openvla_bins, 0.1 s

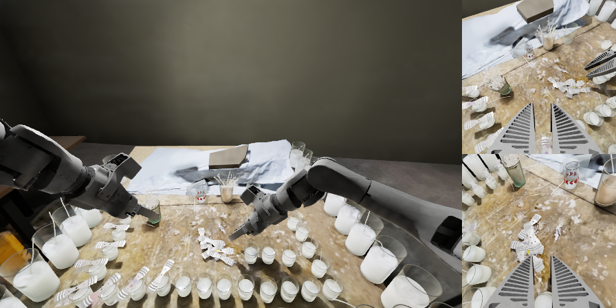R 15 295 685, -53 62 58, 60 -21 77, 32. L -244 180 564, 24 53 81, 87 25 -42, 32. Base. Camera 677, 1 -86 -50

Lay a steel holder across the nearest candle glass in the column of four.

118 134 129 131 122 118 70 128 128 128 128 128 128 70 128 128 128
